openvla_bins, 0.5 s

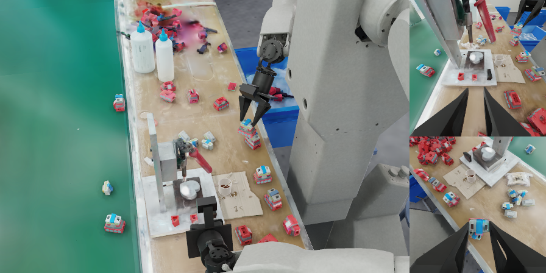R 129 -48 1338, -32 93 19, -84 -37 38, 37. L -4 211 1095, -17 -26 95, 98 -13 14, 29. Camera 1027, 0 -71 -71

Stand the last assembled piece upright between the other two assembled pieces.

160 162 114 127 97 96 88 128 128 128 128 128 128 82
